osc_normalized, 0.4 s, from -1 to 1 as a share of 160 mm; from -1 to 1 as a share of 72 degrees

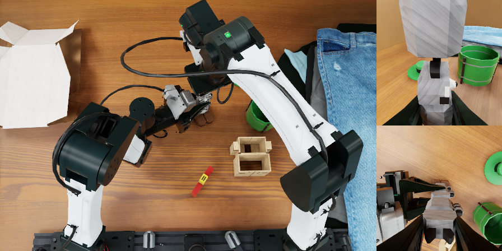R 363 -27 194, 20 8 -98, 42 -91 1, 32. L 363 -26 90, 46 -89 -9, -89 -46 -1, 27. Camera 29 35 866, 32 -3 -95, -1 -100 2

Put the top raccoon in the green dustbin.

[-0.008, -0.017, 0.189, -0.001, 0.007, 0.000, 0.43, 0.022, -0.019, 0.108, -0.019, -0.036, -0.002, 0.55]
